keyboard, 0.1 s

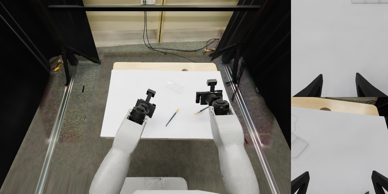R 351 711 443, 7 62 79, 99 -11 1, 89. L 18 735 378, 24 74 63, 90 7 -43, 46. Camera 819, 0 86 51, 100 0 0

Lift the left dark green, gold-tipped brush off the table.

R> x1 L> d25 f1 s7 k1 e3 x5
